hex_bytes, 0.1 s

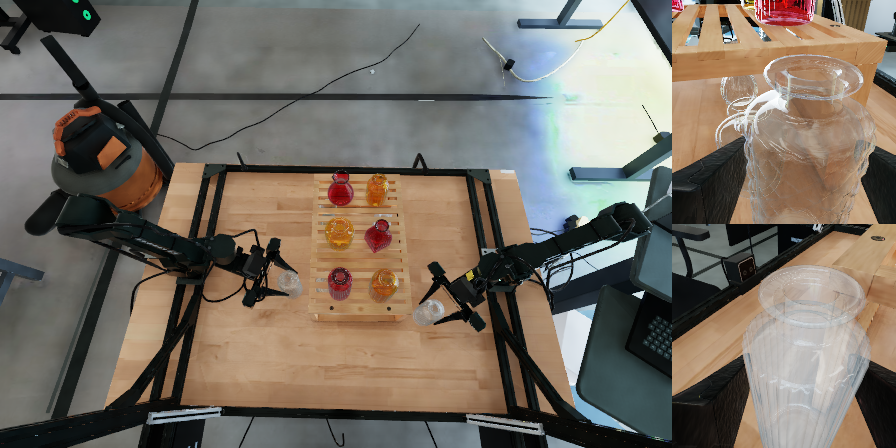R 236 795 122, -80 35 -49, -52 1 85, 54. L -123 799 195, 92 22 -31, -32 0 -95, 56. Camera 927, 0 91 42, 100 0 0

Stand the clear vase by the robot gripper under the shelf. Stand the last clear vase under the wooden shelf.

7F38407DB7EF7FC80882B7F97D27F68008008007A5
